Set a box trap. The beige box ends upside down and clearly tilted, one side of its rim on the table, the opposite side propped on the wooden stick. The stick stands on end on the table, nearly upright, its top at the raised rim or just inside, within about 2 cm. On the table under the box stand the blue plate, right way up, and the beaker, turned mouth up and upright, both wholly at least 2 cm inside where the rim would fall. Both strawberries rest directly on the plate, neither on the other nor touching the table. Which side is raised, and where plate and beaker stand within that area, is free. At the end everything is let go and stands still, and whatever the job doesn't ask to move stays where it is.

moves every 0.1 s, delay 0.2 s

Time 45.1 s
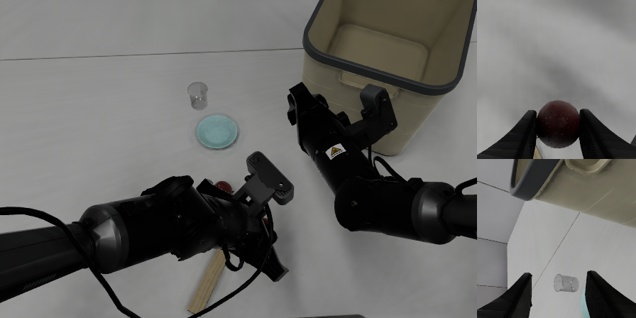C559 R526624349478534591542588477039 L508644307538588529562499422034

R527496492503514511500 L481507538498490503500
R527496492503514510500 L481509538498490502500
R527496493503514510500 L481508538499490502500
R527496493504514509500 L481508539499490502500
R528497492504514509500 L482508539499491502500
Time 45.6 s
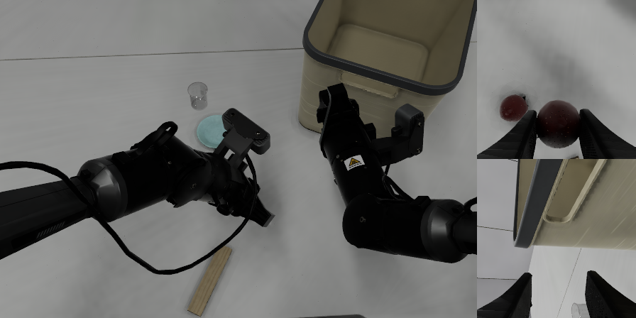C559 R536621346492526596523594476039 L502644324533588534574499432034

R527497491505513509500 L482508538499491501500
R528497491505513508500 L481509538499491501500
R528496492505514508500 L481509538500491501500
R526497492505513507500 L483508535500492501500
R520499493503510505500 L487505524500495501500
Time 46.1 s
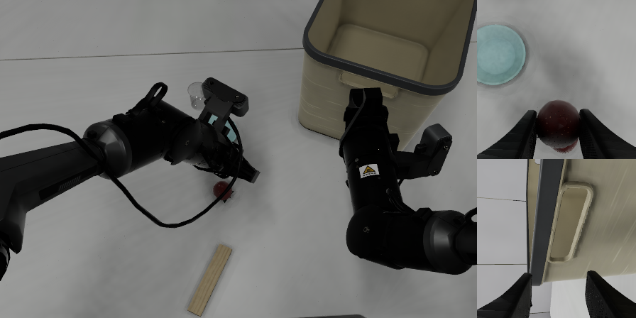C559 R545619344507519598506598481039 L495648341528588538582499443034

R512502495501505502500 L489504520499496501500
R507504496 L490504517499496501500
R504505497 L490504517500496501500
R504505497 L491504514500497501500
R504505497 L492503511499497501500
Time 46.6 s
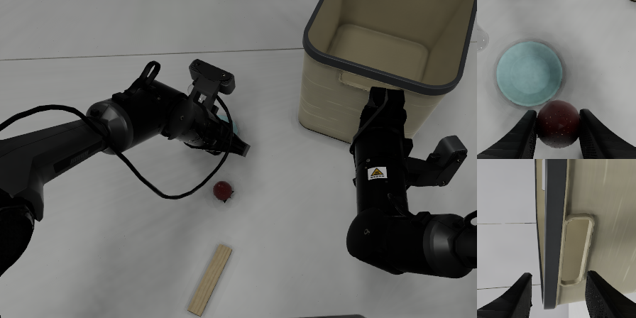C559 R550617343516514598497599486039 L491650352525588541586499449034

R504505497 L493502510
R503504498 L494501508499498501500
R502502499 L494502507
L494502507500498501500
L494502506
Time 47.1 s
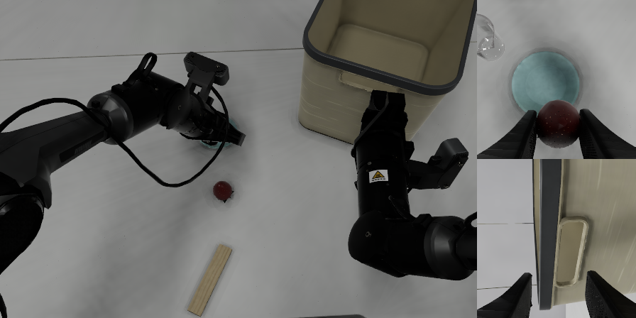C559 R551618343516515598498599485039 L489651357524588542588499452034

L495501504
L496500502
L497500501
L498500500
L498500500
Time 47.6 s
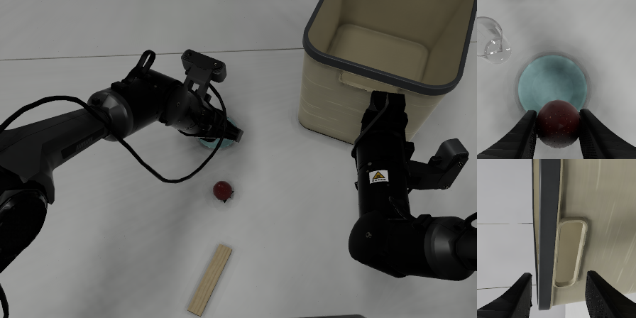C559 R551618343516515597499599485039 L488652359523587543588500453034

L498499500
L498500500
hold
hold
hold
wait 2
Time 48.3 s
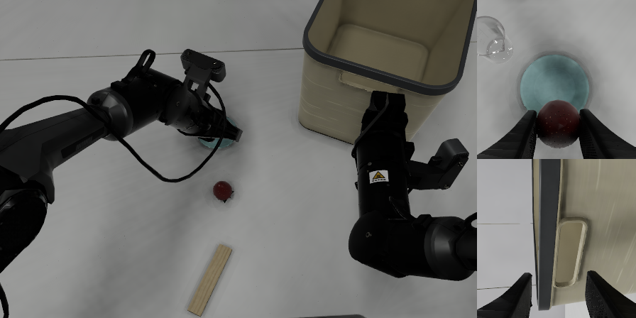C559 R551618343516516597499599485039 L488652359522588543589500453034

L504507510503500498500
L509513519507500496500
L508512518507500496500
L509511519508500496500
L509509519508500496500
L510509519508500495500
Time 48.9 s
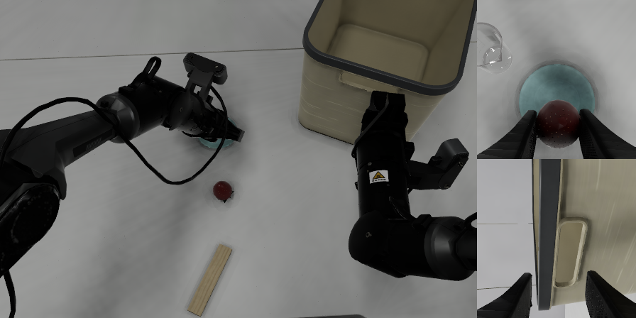C559 R551618343516515597499599485039 L489656362524586546589500454034

L507505514506500496500
L506504512506501497500
L506504510505500497500
L506504510505500497500
L506505509504500498500
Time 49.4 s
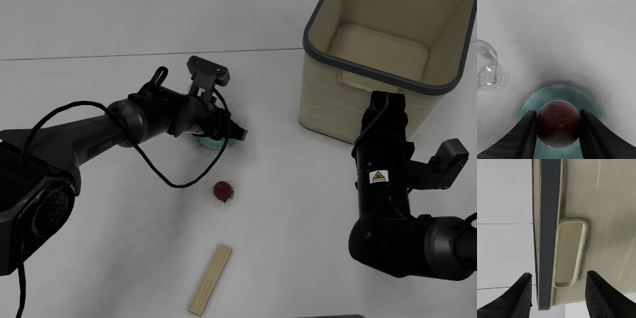C559 R551618343516515597499599485039 L491660367527581551589500454034

L505502507504501498500
L504502505503500498500
L503503504503500498500
L502503503
L502503502
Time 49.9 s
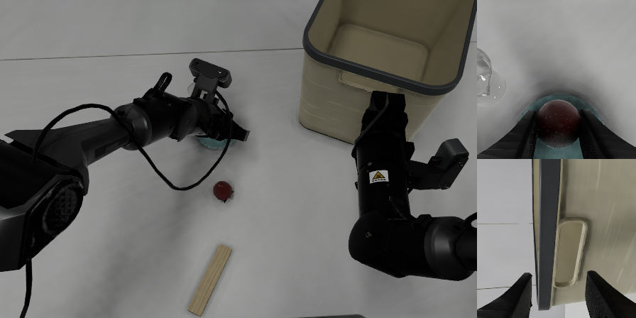C559 R551618343516515597499599485039 L492663370528579554589500454034

L502503501
L501502501501501500515
L501501501501501500515
L501500501501500500509
hold
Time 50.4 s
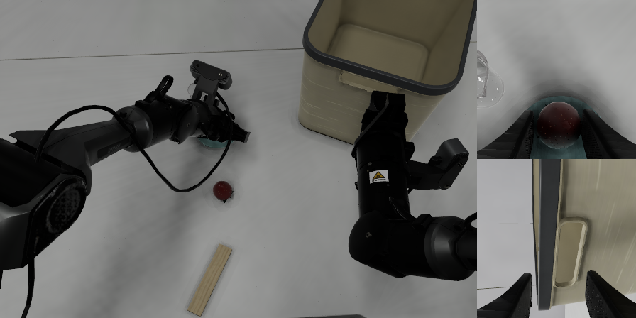C559 R551618343516515597499599485039 L492664370528579554589500454042

hold
hold
hold
hold
hold
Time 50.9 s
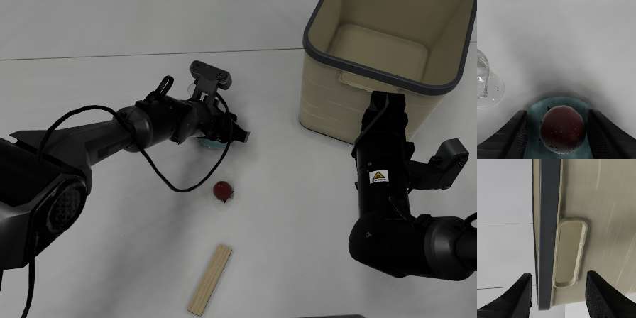C559 R551618343516515597499599485039 L492664370528579555589500454047

hold
hold
L495485488
L489469477
L488464467499502500500
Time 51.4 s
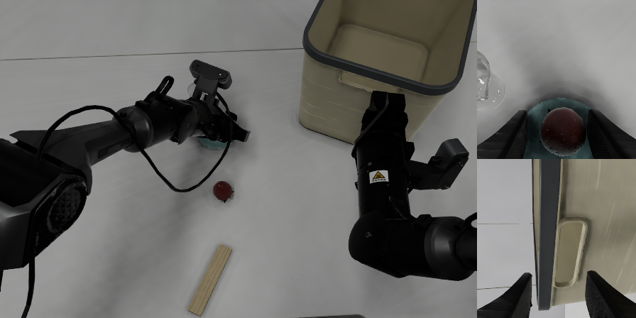C559 R551618343516515597499599485039 L492664370528579555589500454047

L491465463499503500500
L494477468498503501500
L498489463496503502505
L500496458494504503505
L501499457493504503500
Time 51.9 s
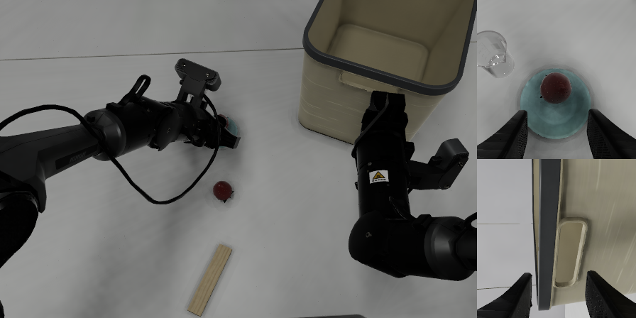C559 R551618343516515597499599485039 L488653359529579554588500453048

L501500455494505504500
L500501455494506504500
L500501456494506504500
L500500469495504503500
L500500473496504502506
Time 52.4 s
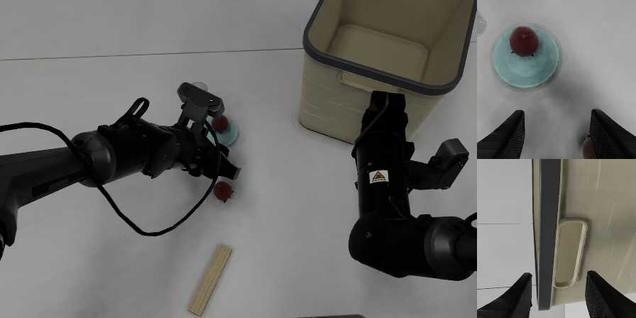C559 R551618343516515597499599485039 L489652343529583547585500447051

L499500475497503502506
L499501475497503502500
L500500478497503502500
L500499482498503502500
L499499484498502502500
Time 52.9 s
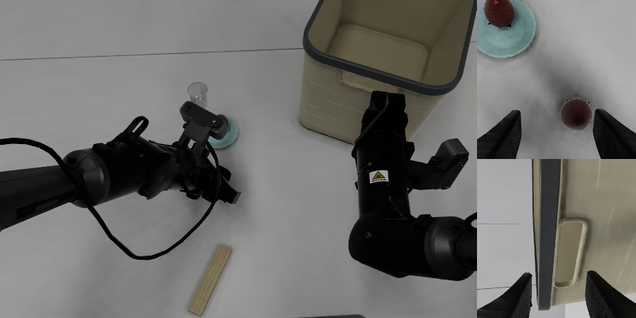C559 R551618343516515597499599485039 L489653334529586542583500444057

L498500484497502502500
L498500484497502502500
L498500484497502502500
L498500486498502501500
L498500489
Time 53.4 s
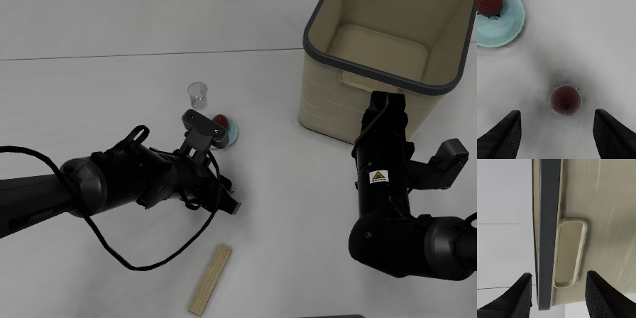C559 R551618343516515597499599485039 L489653330529587541581500442057

L498500492
L499499494
L500499495
L500499495
L500500496
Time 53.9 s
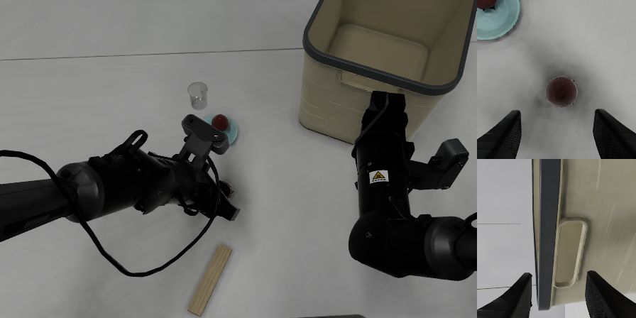C559 R551618343516515597499599485039 L489653328529587540581500441057

L499500497
L499501499
hold
hold
hold
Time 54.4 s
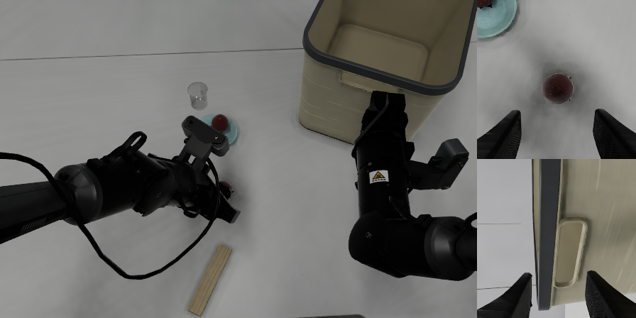C559 R551618343516515597499599485039 L489652327529587539580500440057

L505513507
L511525513
L511523513
L513521514
L514519516
L513517515
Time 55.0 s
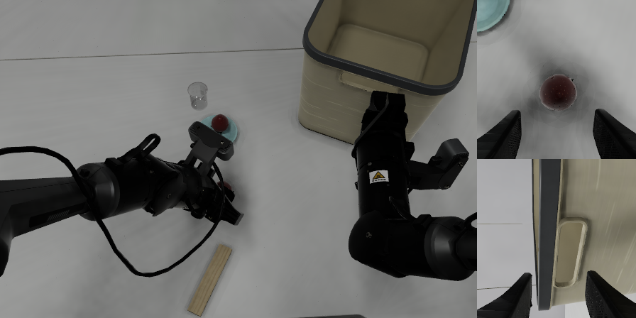C559 R551618343516515597499599485039 L490659328528589537580500440057

L511514512
L508509510
L507506509
L506503507502501499472
L505502506502501499472
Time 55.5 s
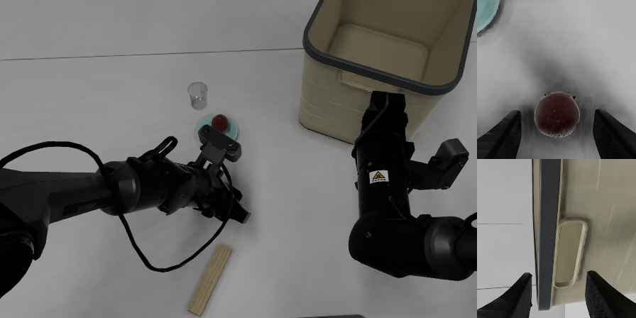C559 R551618343516515597499599485039 L493665331528588537580500441057

L505501506502501499484
L504501505
L504501505
L504501505
L502486508501499499506
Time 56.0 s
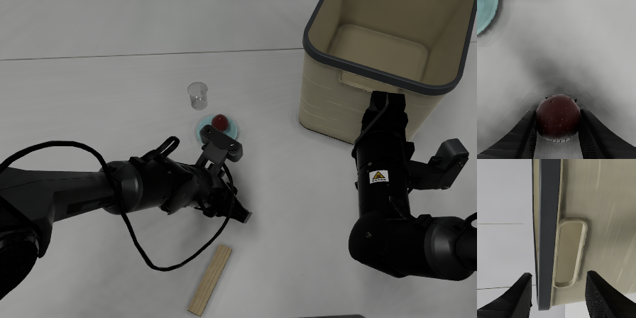C559 R551618343516515597499599485039 L494666332528588538580500440033

L499471511
L494466520499496500500
L489465529499494500500
L485475537499492500500
L483483537499492501500
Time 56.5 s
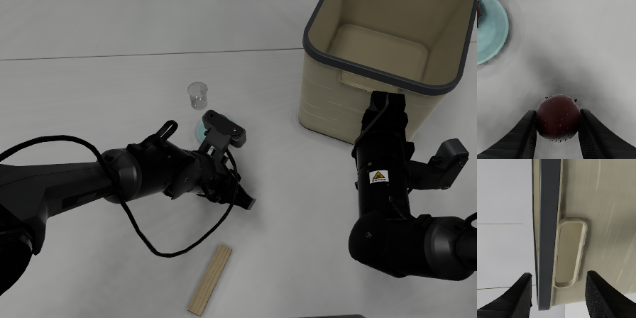C559 R551618343516515597499599485039 L495659337529588539581500441033

L485492532499493501500
L488499518498495502500
L490500515498496502500
L490499514499496501500
L490498515499496501500
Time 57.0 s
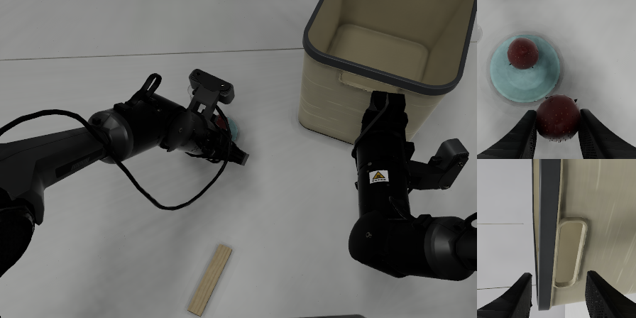C559 R551618343516515597499599485039 L491653350526587542586499448033

L490498514499497501500
L491499511499497501500
L492500509
L492500509
L492499509499498501500
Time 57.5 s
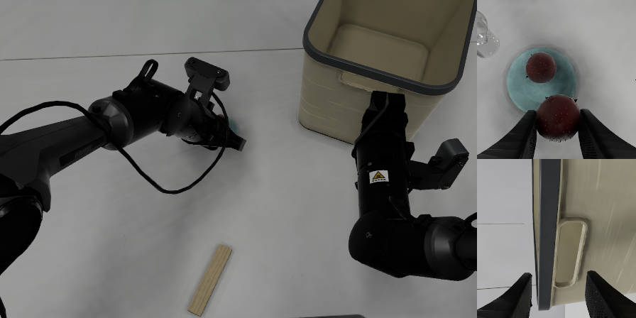C559 R551618343516515597499599485039 L489652355524587543587499451033

L492499509499498501500
L493499505
L494500502
L495500500
L496501500
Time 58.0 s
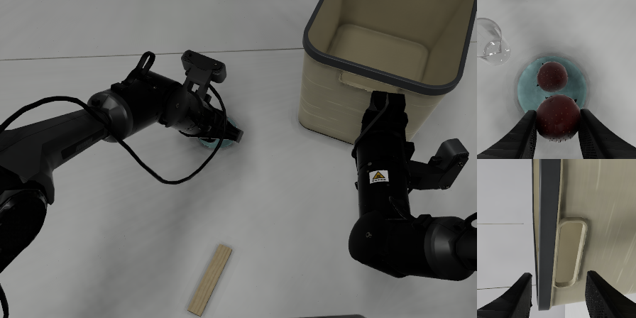C559 R551618343516515597499599485039 L488652359524587543588499453033

L496500500
L496500500
L497500500
hold
hold
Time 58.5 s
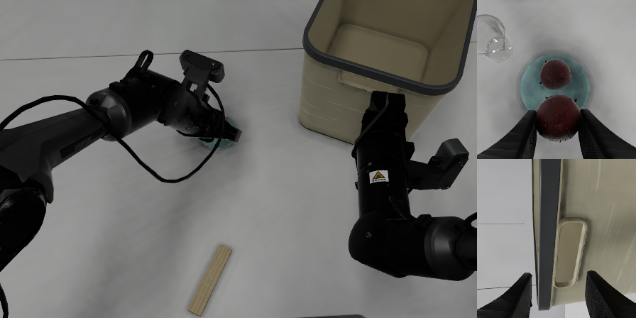C559 R551618343516515597499599485039 L487652359523588542589499454033

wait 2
L500509500495500503500
L500518500490500506500
L499518499490500506500
L498520497491500506500
L499517498493500505500
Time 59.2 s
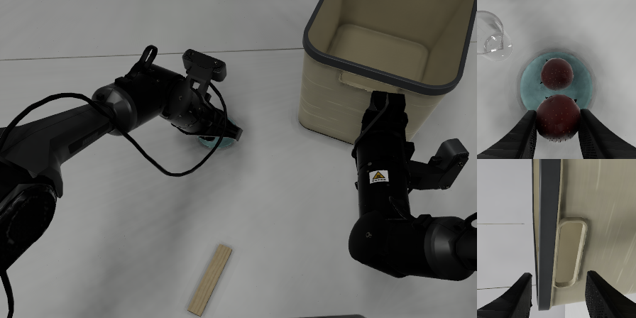C559 R551618343516515597499599485039 L487655359520590538589499454033

L500516500494500504500
L500511499496499502500
L501509500
L502508501
L503508503499500501500
